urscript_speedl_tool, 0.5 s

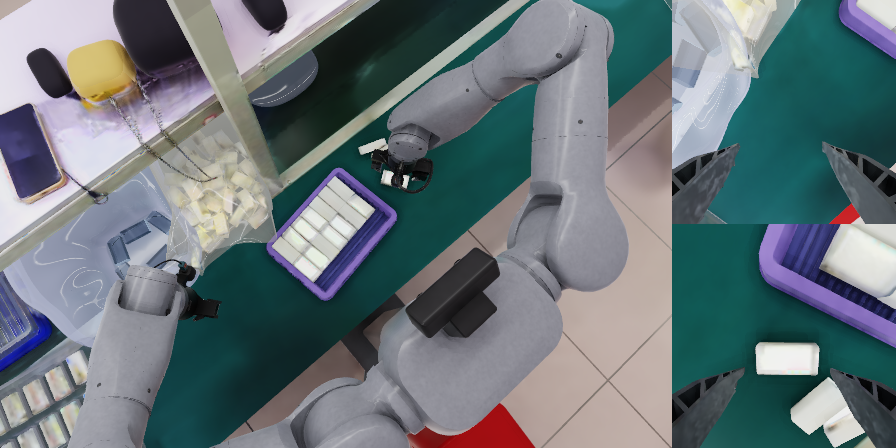R 160 1039 382, 0 100 -1, -97 0 26, 82. L -306 957 41, 0 100 0, 98 0 -19, 81. Camera 1089, 0 97 23, 100 0 0

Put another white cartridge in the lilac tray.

speedl(in_tool([0.000, -0.001, 0.035, 0.00, 0.00, 0.00]), a=5) # right
rq_move(0) # right
speedl(in_tool([0.000, 0.000, 0.000, 0.00, 0.00, 0.00]), a=5) # left
rq_move(1) # left
